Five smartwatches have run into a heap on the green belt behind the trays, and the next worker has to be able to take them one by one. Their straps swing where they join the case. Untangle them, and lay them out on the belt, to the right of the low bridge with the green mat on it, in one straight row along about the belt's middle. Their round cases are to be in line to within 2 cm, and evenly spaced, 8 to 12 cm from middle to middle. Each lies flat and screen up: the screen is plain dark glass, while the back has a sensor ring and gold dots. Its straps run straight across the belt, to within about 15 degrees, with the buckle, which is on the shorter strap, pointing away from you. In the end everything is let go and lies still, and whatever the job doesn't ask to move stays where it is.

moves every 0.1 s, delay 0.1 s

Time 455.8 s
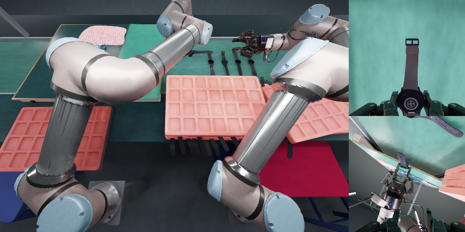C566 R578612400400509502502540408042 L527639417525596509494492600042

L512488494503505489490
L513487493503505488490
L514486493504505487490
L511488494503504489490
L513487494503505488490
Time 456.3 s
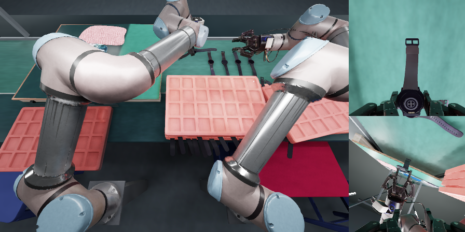C566 R578612400400509502502540408042 L532635415538592511499489599042

L513486493503505488490
L511488494503505490490
L513487493503505488490
L514486493503505487490
L512488494503505489490
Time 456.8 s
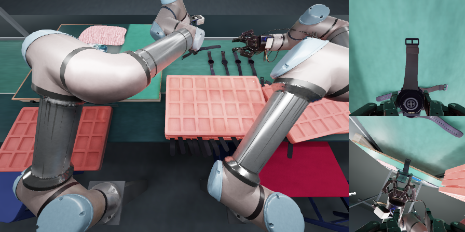C566 R578612400400509502502540408042 L535631413549586511502486599042

L513487493503505488490
L513486493504505488490
L511488494503504490490
L512487493503505488490
L513486493503505487490
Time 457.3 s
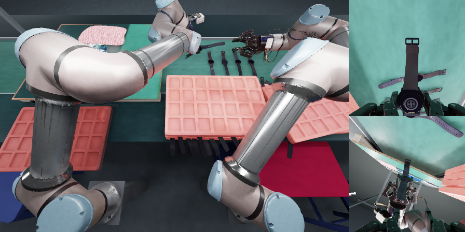C566 R578612400400509502502540408042 L539628411560579512505482598042

L511488494503505489490
L512487493503505488490
L513486493503506488490
L511488494503505490490
L513487493503505488490
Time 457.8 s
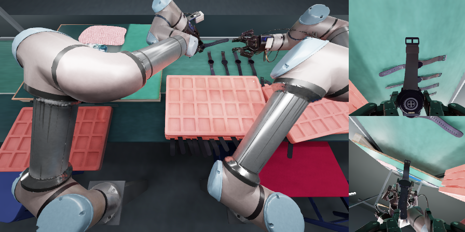C566 R578612400400509502501540408042 L543623409570571511508478597042

L513488493503505488490
L511492494502504489490
L512491493503505488490
L513490492503505488490
L511492493502505490490
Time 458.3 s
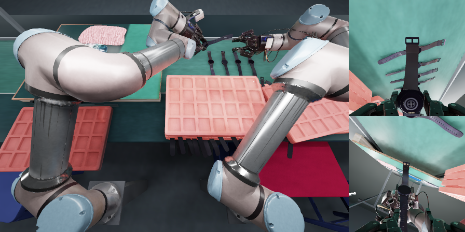C566 R578612400400509502501540408042 L546619408578561509510473596042

L512491493502505489490
L513490493503505488490
L511492494502504489490
L513490494503505488490
L514489493503505487490
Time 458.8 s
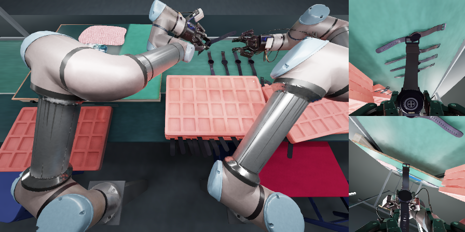C566 R578612400400509502501540408042 L550615405586551507511469594042

L512491494503505490490
L512490493503505489490
L513489493503505488490
L511491494502504489490
L512489494503505488490
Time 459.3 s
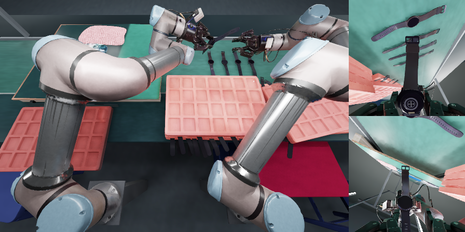C566 R578612400400509502501540408042 L554611404591540504512464593042

L513489493503506487490
L511491494502505489490
L508494495502504492490
L505498497501502496490
L503500499
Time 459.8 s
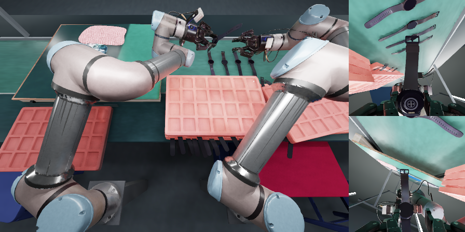C566 R578612400400509502501540408042 L557608402596529501512460591042

L502501500
L501502500
L501502500
L501502499
hold
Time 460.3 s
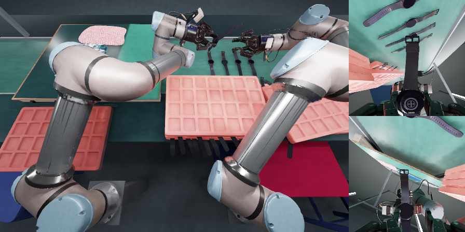C566 R578612400400509502501540408042 L557607402596528500512459591042

hold
hold
hold
hold
hold
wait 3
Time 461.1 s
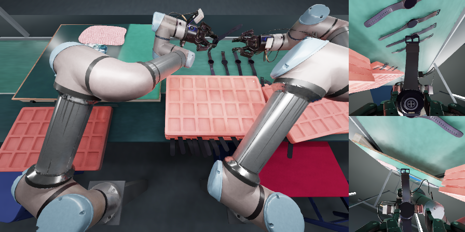C566 R578612400400509502501540408042 L558608401596529500512460591042

hold
R496495498501501501500
R492491497501502502500
R492490497501503502500
R489486495500503503500
R488484495500504503500
R490486495500503502500
R489485495500503502500
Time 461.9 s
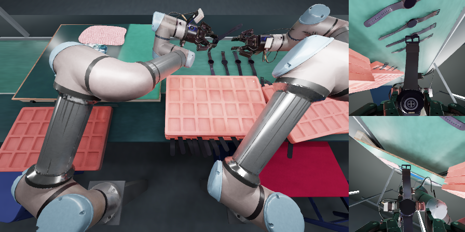C566 R576609399400506505498540409042 L558608401596529500512460591042

R488484494500503503500
R489486495500503502500
R488485495500503503500
R487484495500504503500
R489486496501503502500
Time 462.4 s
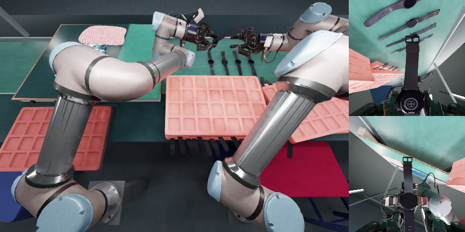C566 R573605398400504508494540409042 L558608401596529500512460591042

R488485495501504503500
R488484495501504503500
R489486495500503502500
R489488496500503502500
R489490497
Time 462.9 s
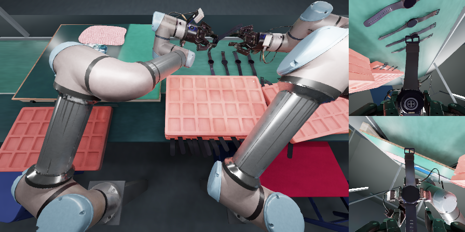C566 R569601396401501512490540409042 L558608401596529500512460591042

R488491498
R489492498500502501500
R489494499
R489495499
R490496500
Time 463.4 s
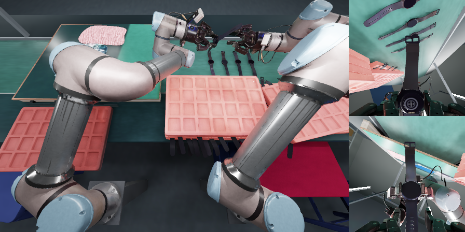C566 R566599396401500514487540409042 L558608401596529500512460591042

R490497500
R491497501
R492498501
R493498501
R494498500
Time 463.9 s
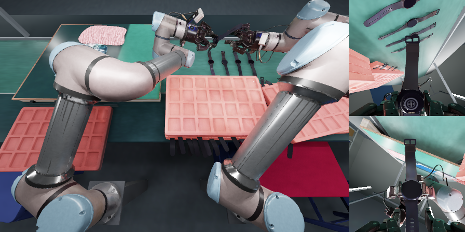C566 R563598396401500514487540409042 L558608401596529500512460591042

R494498500
R495499500
R495499501
R495499501
R495499501
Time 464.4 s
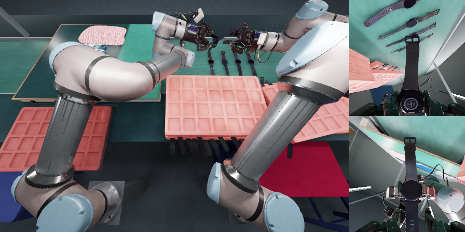C566 R562598396401500514487540409042 L558608401596529500512460591042

R495499501
R496499500
R496498500
R496498500
R496498500
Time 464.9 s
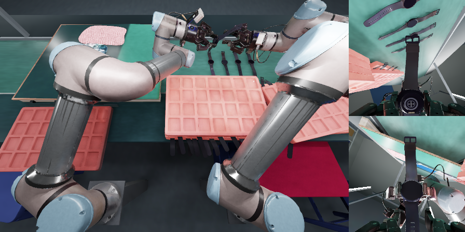C566 R560598396401500514487540409042 L558608401596529500512460591042

R495499501
R496499501
R497499500
R498499500
hold
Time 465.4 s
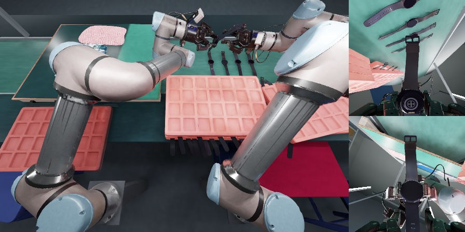C566 R559598396401500514487540409042 L558608401596529500512460591042

hold
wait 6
R500500500500500500460
R500500500500500500460
R500500500500500500460
hold
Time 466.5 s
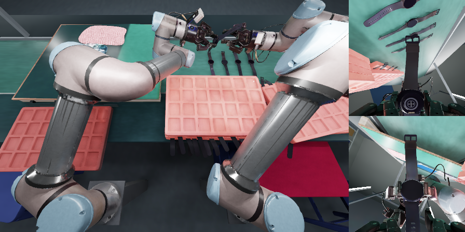C566 R559598396401500514487540409037 L558608401596529500512460591042

R501500500500500500467
R501500500500500500481
R501500500500500500481
R501500500500500500481
L500500500500500500518
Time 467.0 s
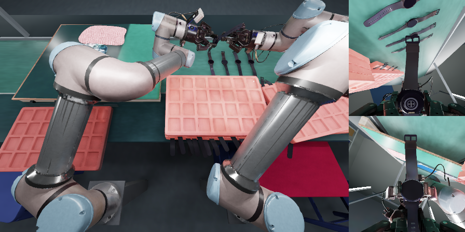C566 R559598396401500514487540409018 L558608401596529500512460591042

L500500500500500500518
R507502500 L496499501500500500518
R512504500 L493498501500500500518
R514505500 L491498501500500500517
R515510502501499499490 L489496500
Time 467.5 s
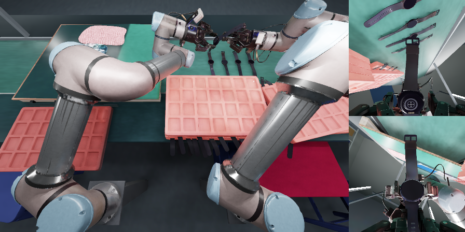C566 R560598396401500514487540409018 L557608402596529500512460591059

R515513503502498498490 L487493499
R512512503502498498490 L489493499
R507514504506496491490 L487493499
R502515505509494485490 L486492499
R497518506513492480490 L485492500
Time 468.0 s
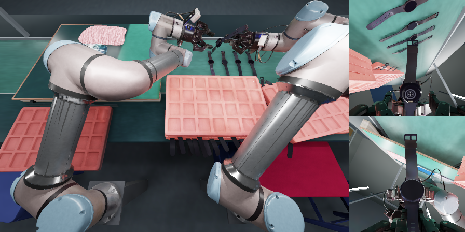C566 R564601397401501513489542410018 L554608402596529500512460591060

R492518507515490476490 L483492500
R491514506512492481490 L487493500
R490515507513491480490 L487493499
R489515507513491479490 L486493498
R491513506511493483490 L489494498
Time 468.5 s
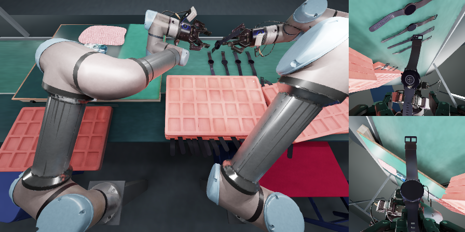C566 R563606399403522505508555417018 L549606402596529500512460591060

R490514506512492481490 L487494498
R489515507513492480490 L486494498
R490513506511493484490 L489494499
R489514506512492482490 L488495498
R489515507513491480490 L487495498
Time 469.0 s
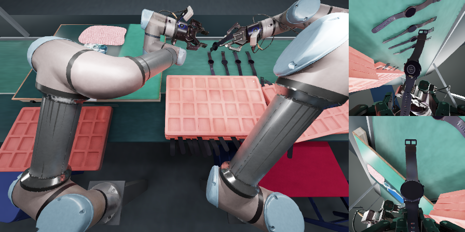C566 R560611400408540501526562426018 L545606401596529500512460591060

R490513506511493483490 L489495498
R490514506512492481490 L487495497
R489515507513492480490 L486495497
R491512506511493484490 L488496497
R490514506512492482490 L487496497
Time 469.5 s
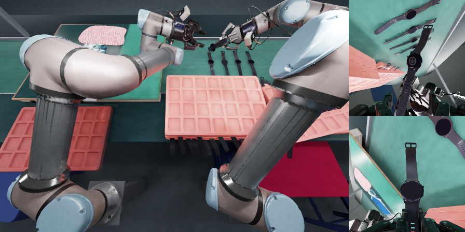C566 R557615402418557500544563437018 L542605401596529500512460591060

R489515507513491480490 L487496497
R491512506511493484490 L489496497
R490514507512492482490 L488496497
R489515507513491480490 L486496497
R490512506510493483490 L489496497
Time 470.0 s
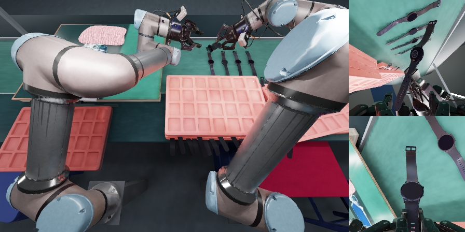C566 R555619404428570501559561447018 L539605400596529500512460591060

R489513506512492481490 L487496497
R489514507513492480490 L487496497
R491512506511493484490 L489496498
R490513507512492482490 L488496497
R489514507513491480490 L486496497
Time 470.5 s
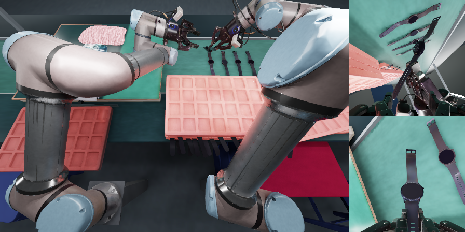C566 R552624406445583506575553461018 L534605399596529500512460591060

R491512506511493484490 L489496497
R490513506512492482490 L487496497
R489514507513491480490 L486496497
R491512506511492484490 L489496497
R490513507512492482490 L487496497
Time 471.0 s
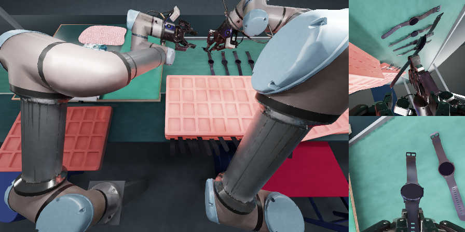C566 R550628408460591513587542474018 L531605398596529500512460591060

R489514507513491480490 L487496497
R491511506511493483490 L489496497
R490513506512492481490 L488496497
R489514507513491480490 L487496497
R491511506511492484490 L489496497
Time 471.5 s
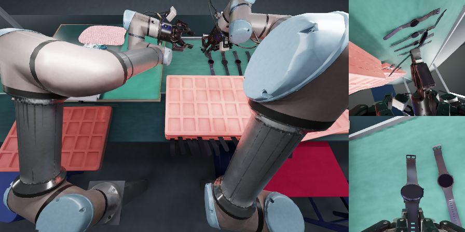C566 R547632410477595522595527486018 L527605398596529500512460591060

R491513506511492482490 L487496497
R491515505512491481490 L487496497
R492515504510493484490 L488496497
R492519503509493486490 L488496497
R493520503507495489490 L487496497
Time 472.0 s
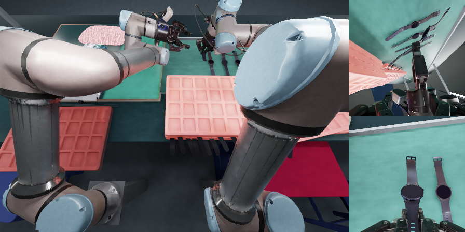C566 R545635412491595531599511496018 L524604397596529500512460591060

R494520502505496491490 L489496498
R495521502504497494490 L488496497
R495523501502498496490 L487496497
R496522501 L488496497
R496523500 L487496497
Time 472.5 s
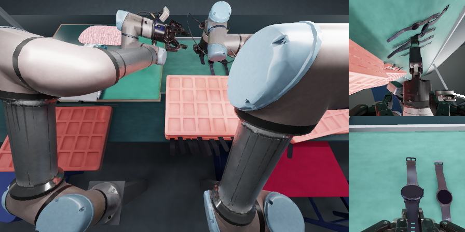C566 R544641413499593537600501500018 L520604396596529500512460591060

R497524500 L487496497
R498522499 L488496497
R498523499 L488496497
R498524499 L488496497
R498523499 L488496497
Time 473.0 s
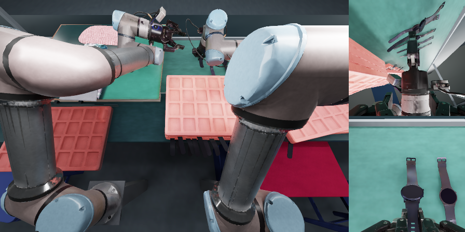C566 R544647413500593538600500501018 L516604396596529500512460591060

R498522499 L488496497
R498521499 L489496498
R498520499 L490496498
R498518499 L491496498
R498517499 L492496498
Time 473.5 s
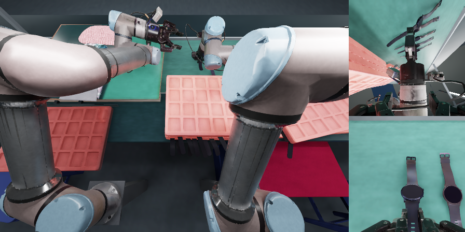C566 R543653413500593538600500501018 L513604395596529500512460591060

R498516499 L492497498
R498515498 L493497498
R498514498 L493497498
R498513498 L494497498
R498511499 L494496498
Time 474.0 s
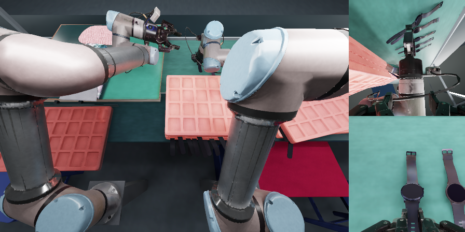C566 R543657413500593538600500501018 L511604395596529500512460591060

R498510499 L495496498
R498509499 L496496499
R498509499 L496497499
R499508499 L497497499
R499508499 L497497499
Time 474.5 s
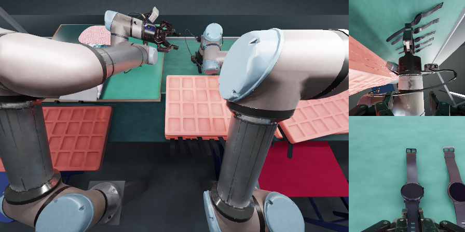C566 R543659413500593538600500501018 L509604394596529500512460591060

R499507498 L497497499
R499507498 L497496499
R498507498 L497496499
R498507499 L497496499
R498507499 L497497499
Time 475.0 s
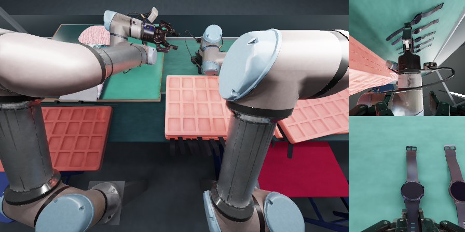C566 R543660413500593538600500501018 L508604394596529500512460591060

R498507499 L497497499
R499507499 L498497499
R499506499 L498497499
R499506499 L498497499
R498506499 L498497499
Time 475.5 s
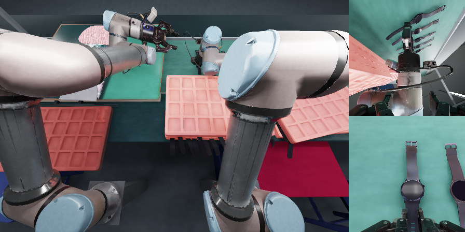C566 R543662413500593538600500501018 L508604394596529500512460591060

R498506499 L498497499
R498505499 L499497499
R499504499 L499498499
R499503499
R499502499
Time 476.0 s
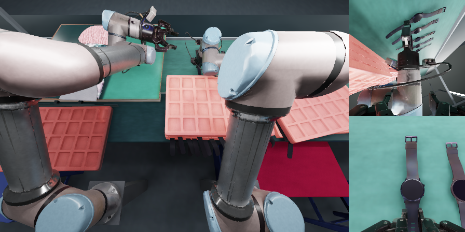C566 R543663413500593538600500501018 L507603394596529500512460591060

R499502499
R499502499
R499501499
hold
hold
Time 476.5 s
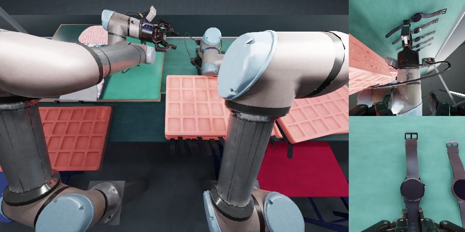C566 R543663413500593538600500501018 L507602394596529500512460591060

hold
R499500500500500500517
R500500500500500500517
R500494499500500500517
R500489498500500500517
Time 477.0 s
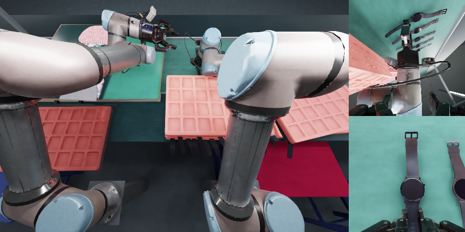C566 R543663413500593538600500501018 L507602394596529500512460591060

R500483497500500500516
R501477496
R501476496
R501475496
R501474496
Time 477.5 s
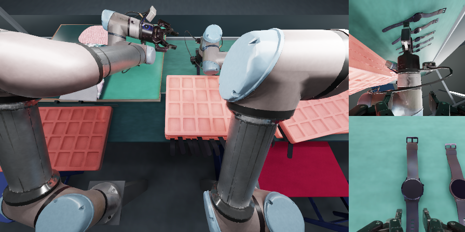C566 R543659412499593537600500501035 L507602394596529500512460591060

R501474496
R501474496
R501474496
R501474496
R501474496
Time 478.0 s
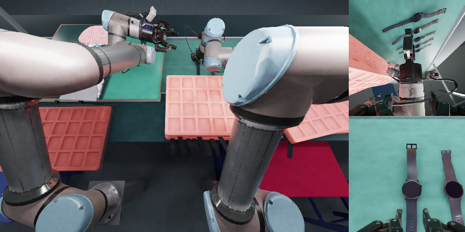C566 R543652411499593537600500501035 L507603394596529500512460591060

R501474496
R501474496
R501480497
R501486498
R501491499
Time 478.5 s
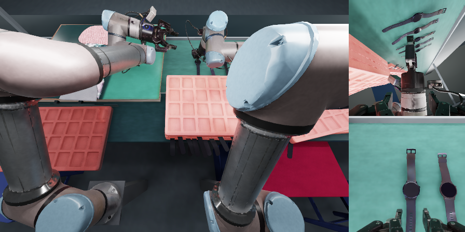C566 R543645409499593537600500501035 L507603394596529500512460591060

R501494500
R501496500
R501498501
hold
hold
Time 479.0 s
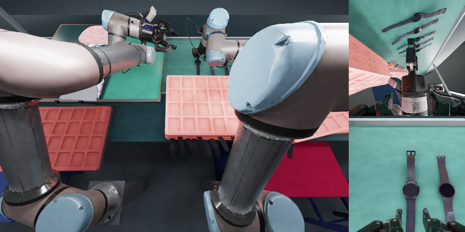C566 R543643409499593537600500501035 L507603394596529500512460591060

hold
hold
hold
hold
hold
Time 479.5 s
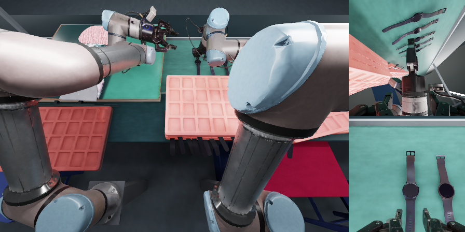C566 R543643409499593538600500501035 L507603394596529500512460591060

hold
hold
hold
hold
hold
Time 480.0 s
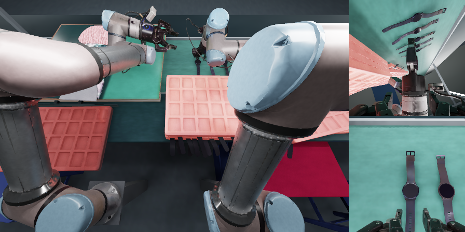C566 R543644409500593538600500501035 L507603394596529500512460591060

hold
hold
hold
hold
hold
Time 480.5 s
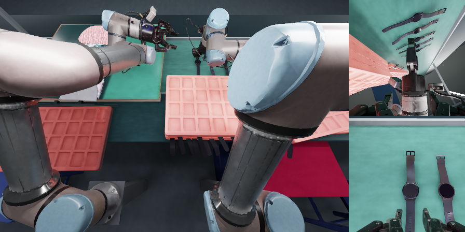C566 R543644409500593538600500501035 L507603394596529500512460591060

done
